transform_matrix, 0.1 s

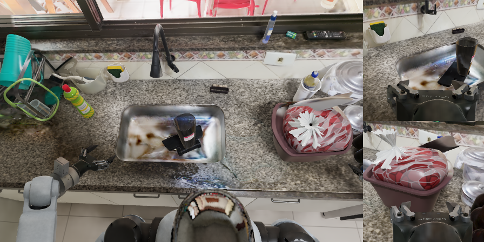R 302 -593 185, 77 34 -53, 42 -91 2, 79. L 322 416 198, 72 -36 -60, -45 -89 0, 95. Camera 2 19 1116, 45 8 -89, 4 -100 -7
right matrix: 0.479 0.417 0.773 0.302 0.235 -0.909 0.345 -0.593 0.846 0.017 -0.533 0.185; gripper: 0.079
left matrix: 0.534 -0.451 0.715 0.322 -0.268 -0.893 -0.363 0.416 0.802 0.002 -0.597 0.198; gripper: 0.095

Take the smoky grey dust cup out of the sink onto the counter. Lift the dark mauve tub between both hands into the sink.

right matrix: 0.458 0.367 0.809 0.298 0.190 -0.930 0.315 -0.597 0.868 0.009 -0.496 0.166; gripper: 0.051
left matrix: 0.506 -0.548 0.666 0.343 -0.326 -0.836 -0.441 0.351 0.798 0.006 -0.602 0.194; gripper: 0.081
